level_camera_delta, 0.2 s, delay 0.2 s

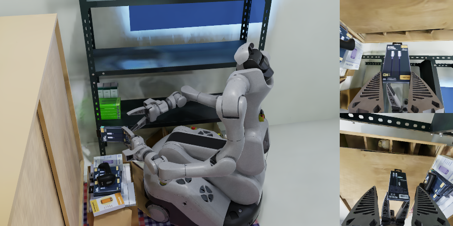R -221 1172 1620, -81 10 -58, 3 99 12, 119. L -242 1190 1523, -55 11 82, -6 -99 10, 86. Camera 1710, 0 56 83, 100 0 0

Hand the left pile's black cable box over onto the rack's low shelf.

R487498492493494498500 L502488512509501500476
